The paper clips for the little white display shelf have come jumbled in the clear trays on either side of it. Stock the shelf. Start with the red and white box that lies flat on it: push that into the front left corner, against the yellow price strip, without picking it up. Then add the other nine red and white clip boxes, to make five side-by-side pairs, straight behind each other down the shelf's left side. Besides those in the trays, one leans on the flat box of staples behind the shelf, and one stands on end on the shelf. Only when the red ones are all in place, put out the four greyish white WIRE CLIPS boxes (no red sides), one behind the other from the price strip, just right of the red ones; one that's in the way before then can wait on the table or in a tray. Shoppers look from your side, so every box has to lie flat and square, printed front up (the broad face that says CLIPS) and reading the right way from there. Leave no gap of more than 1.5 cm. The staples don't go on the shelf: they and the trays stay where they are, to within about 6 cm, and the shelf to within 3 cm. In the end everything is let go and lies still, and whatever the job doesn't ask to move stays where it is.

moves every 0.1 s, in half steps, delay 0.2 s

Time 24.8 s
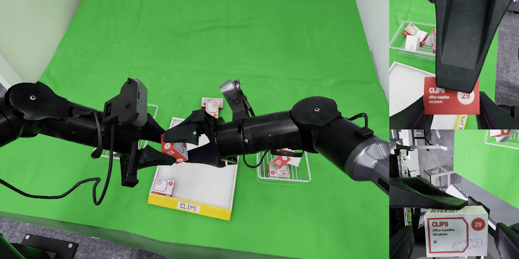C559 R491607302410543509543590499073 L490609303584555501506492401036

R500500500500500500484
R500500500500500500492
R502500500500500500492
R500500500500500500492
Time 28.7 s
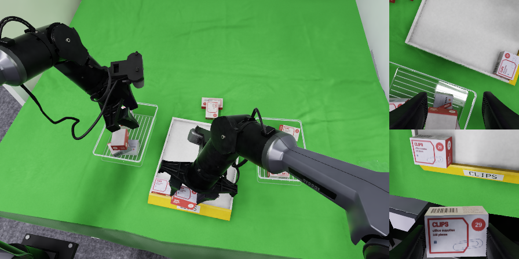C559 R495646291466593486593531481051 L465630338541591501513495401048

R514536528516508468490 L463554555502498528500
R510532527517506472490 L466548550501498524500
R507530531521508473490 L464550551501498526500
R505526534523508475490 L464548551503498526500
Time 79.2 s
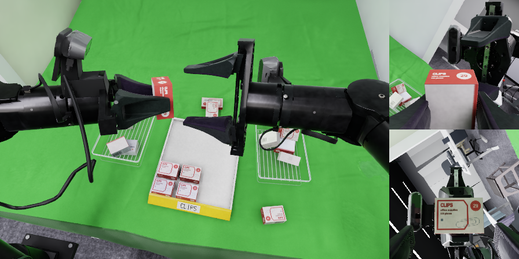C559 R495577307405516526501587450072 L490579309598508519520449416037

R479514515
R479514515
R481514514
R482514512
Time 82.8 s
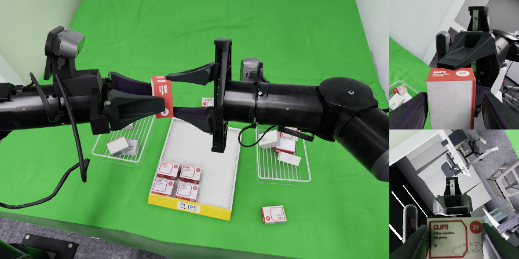C559 R489579309405517526501585448046 L486577309598507520520450416048

R551494479 L484546501485500517500
R526530480493492485500 L493560508480498523500
R500564482486488474500 L495566513479496525500
R489564488484488475500 L497554515484496520500
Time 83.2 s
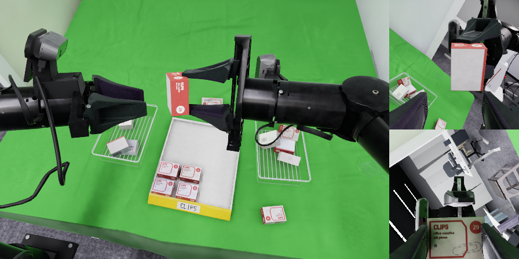C559 R495577308405516527501586449046 L482580308597512519522448417048

R486574491484488471500 L495554517484494520500
R482582494483488467500 L496556519484494522500
R486568493486490472500 L495546517487494517500
R489574494486492470500 L494550518486494519500
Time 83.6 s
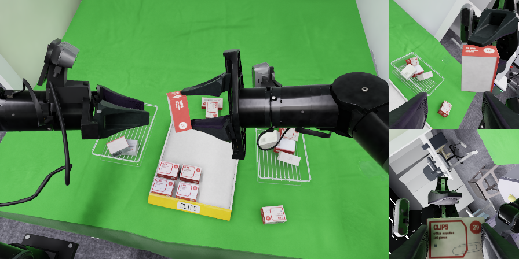C559 R494588306408534518518581444046 L481590310595526518530444423048

R491580498487492466500 L492552518486494521500
R494566499490494471500 L493544516488494519500
R498574500491494467500 L489548517488492519500
R498582502490494463500 L488552519488492521500
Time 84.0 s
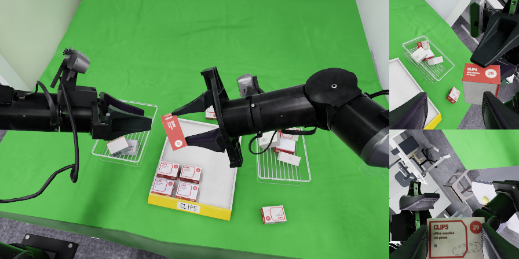C559 R492600305413549509535573441046 L479597311591537518538442428048

R500564502492496471500 L491542516489492517500
R503572505493496467500 L488546519490492521500
R506580507494494462500 L484552522488490523500
R506592509497494456500 L479562525487488527500
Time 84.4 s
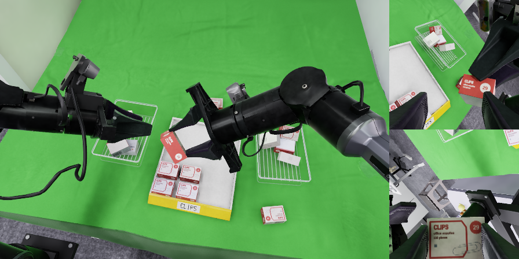C559 R492609304421562503548564440046 L478603312587546518544442432048

R510596510498494451500 L475566526488488529500
R514594516502494451500 L473564526488486529500
R516590519506494450500 L471562527490486531500
R518584525510496451500 L469562529490486531500
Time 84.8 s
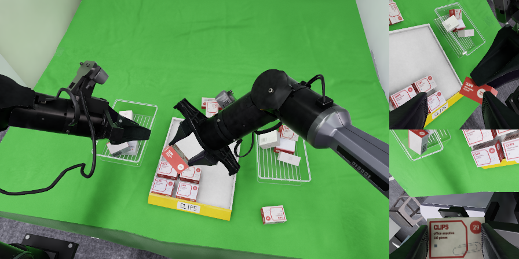C559 R493624305440580497567548443046 L474613315578560518557445439048

R518580529512496452500 L467560529492486530500
R517574533515496454500 L466558532494486530500
R516572537519494453500 L464556532496486529500
R513566542521494455500 L462556535498484531500
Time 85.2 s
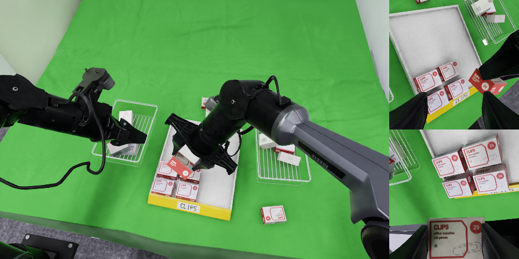C559 R495637308463593499580531449046 L469623318565573519569452446048

R510560547526494458500 L461554537498484531500
R504552550529492461500 L461550539500484531500
R499546551531490463500 L460548541504484530500
R491540553533490464500 L461546545506486529500
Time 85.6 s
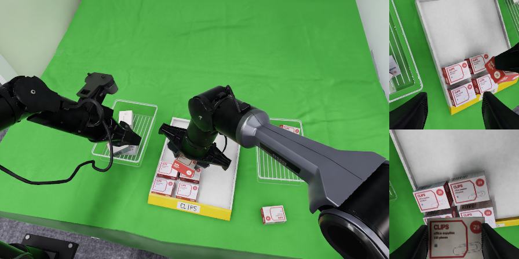C559 R497646313484598506588518455046 L463631322552583521579462451048

R487534556536488466500 L459544548508486529500
R481528553537488470500 L463540547510488529500
R479520547534490476500 L468532544511488524500
R480514541529490484500 L476524540510490520500
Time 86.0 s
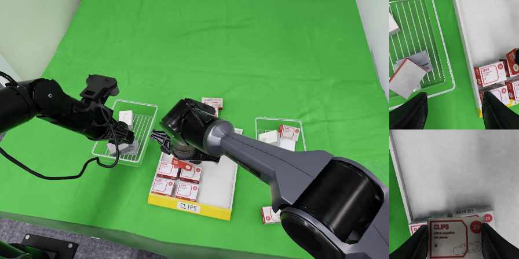C559 R495654320502598522593506464046 L456638327536590525587477456048

R485506528520494490500 L486514532509494512500
R487504523517494492500 L490510529508496509500
R484502522517494494500 L491508526508496509500
R484502520517494494500 L493508526508496509500
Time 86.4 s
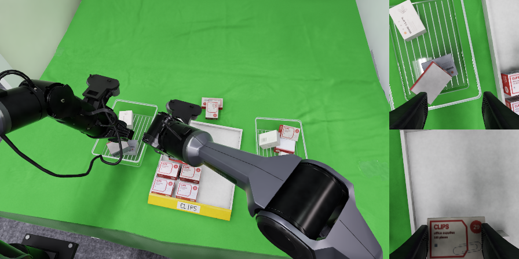C559 R492656326510593535595501470046 L452642332525592530591489459048

R484502520515494495500 L493508526508496509500
R483502518515494495500 L493508526509498506500
R483502518515494495500 L495508524509498506500
R485502515513494495500 L495508524508498507500
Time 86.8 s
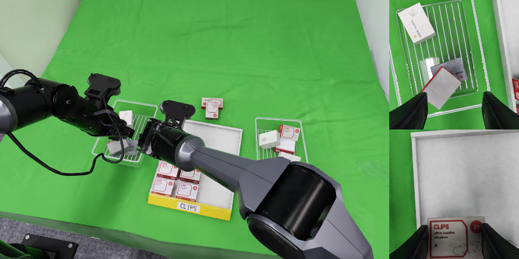C559 R490657328512590542596499473046 L450644334520593532592494461048

R488500513509496496500 L497506517505498505500
R494498509508498498500 L501502512
R497498507 L502500510
R499498506 L504498509
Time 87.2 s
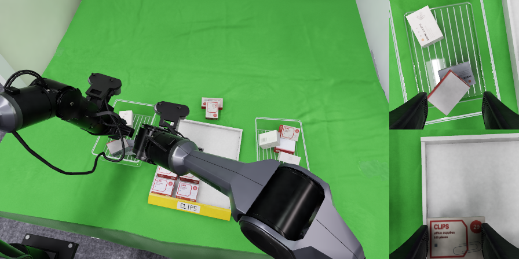C559 R488658329513588546597498476046 L449645336517593533592497461048

R499498504 L504498509
R499498504 L504498509
L502500510
L501500506
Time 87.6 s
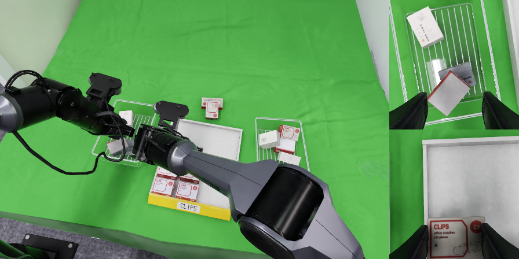C559 R488658330513588547597499476046 L449645336517593534592497461048

hold
hold
hold
hold
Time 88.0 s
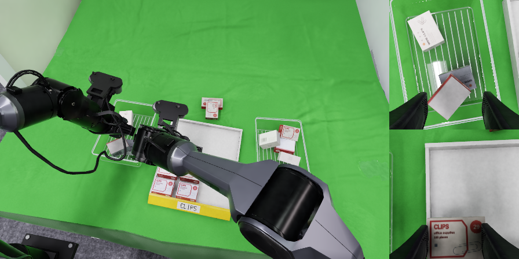C559 R488657330513587548597499476046 L450645337517592535592498461048

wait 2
R500510498502498498500
R499520496
R498526498503498497500
R498528498
R498526500
R500516500
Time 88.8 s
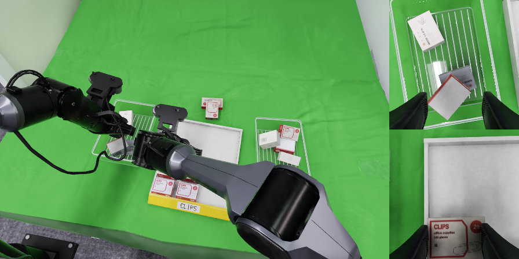C559 R488660330513586549597498477046 L450645337517592535592498461048

R498514500
R498512500
R498516498
R498518498
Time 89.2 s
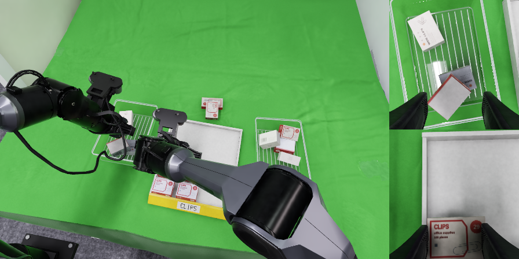C559 R488664330513586549597498477046 L450645337517592535592498461048

R498514498
R500508498
hold
hold
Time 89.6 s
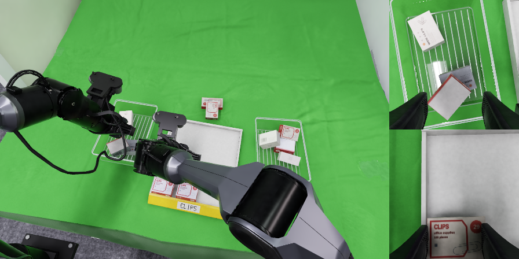C559 R487666330513586549597498477046 L450645337517592535592498461048

hold
hold
R500500500500500500512
R500500500500500500512
R500500500500500500507
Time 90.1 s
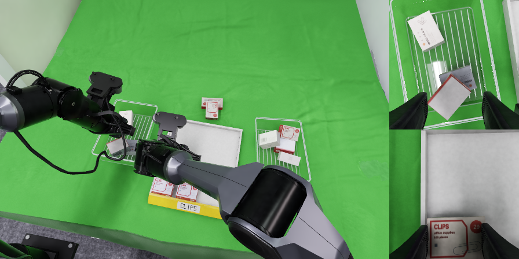C559 R487666329513586549597498477051 L450645337517592535592498461048

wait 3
R500488498
R499476494
R496466493
R496456491
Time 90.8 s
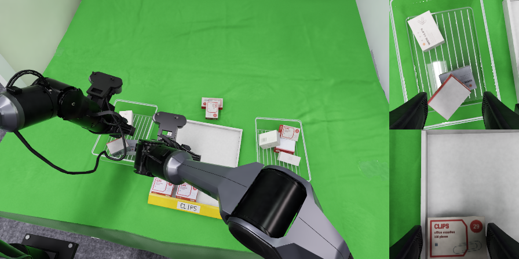C559 R487666329513586550597498477057 L450645337517592535592498461048

R498454488
R498452488
R515466515494500499500
R532480544489498498500
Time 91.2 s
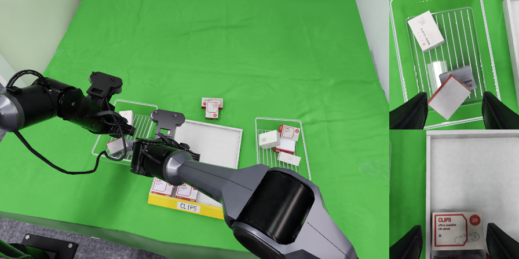C559 R487661328513586550597498478057 L450645337517592535592498461048

R544492564487496499500
R558498573485496499500
R562506571485496499500
R559506567485494499500
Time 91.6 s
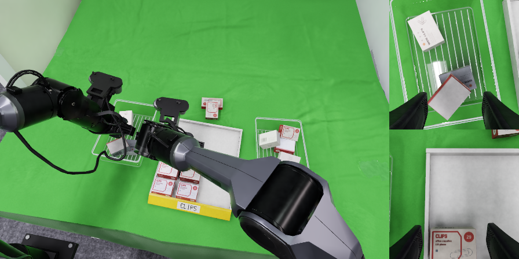C559 R492658336512588546598497480057 L450645337517592535592498461048

R557504568488492501500
R559502565490492502500
R558502559490492502500
R542500542493494504500
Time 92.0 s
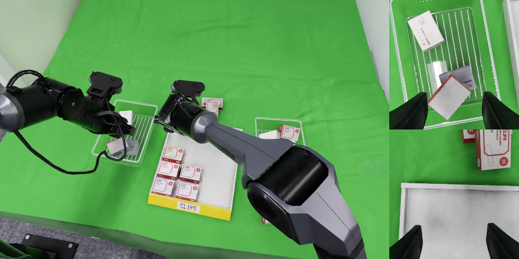C559 R500659346511590541598495483057 L450645337517592535592498461048

R534500534495494503500
R531498528495496503500
R527498529497496503500
R524496526
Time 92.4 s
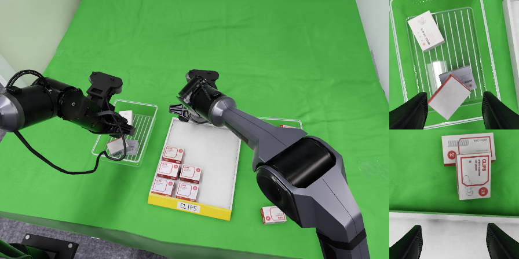C559 R508660353509592538599495487057 L450645337517592535592498461048

R525496521497498503500
R520496518
R517498515
R515498515498498502500
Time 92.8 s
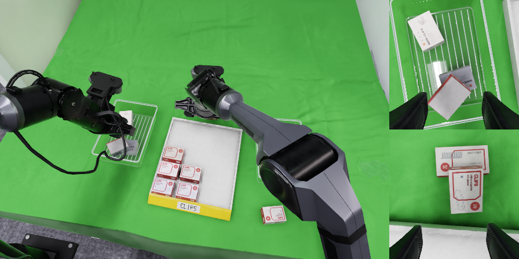C559 R512659357508592537599496489057 L450645337517592535592498461048

R514498516
R514496516
R509496512
R506496507
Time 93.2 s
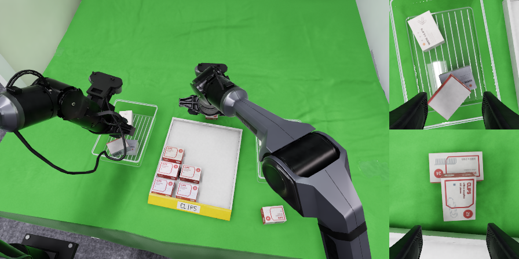C559 R514660358508593537599496489057 L450645337517592535592498461048

R503496505
R501496504
R501496504
R501496504
R503498503
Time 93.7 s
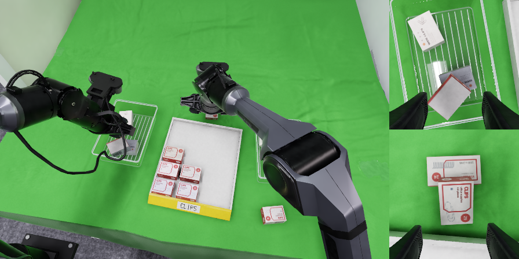C559 R515660359507593537599496490057 L450645337517592535592498461048

hold
hold
hold
hold
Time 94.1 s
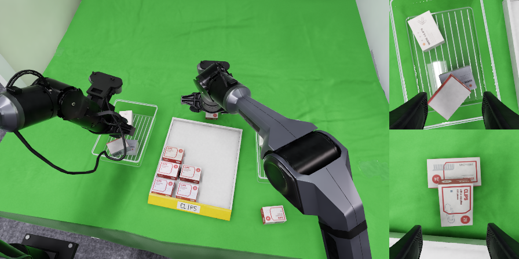C559 R515659360507593537599497489057 L450645337517592535592498461048

hold
R502512510497498503500
R504522520495496505500
R507528523495496505500
R508522517497498505500
R504518511
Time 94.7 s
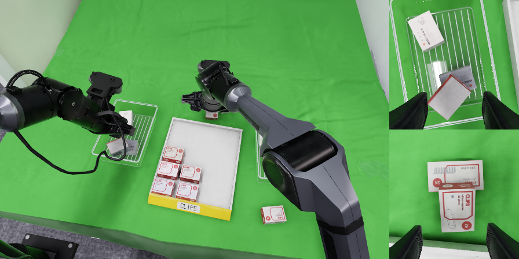C559 R515662362504594535600499491057 L450645337517592535592498461048

R500516510
R498516511
R496516511
R496514511
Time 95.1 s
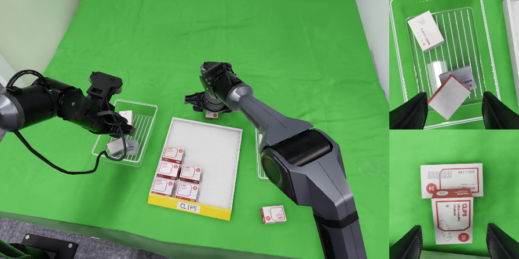C559 R516666363504594533600499491057 L450645337517592535592498461048

R497514513
R496510511
R498504509
R497500507
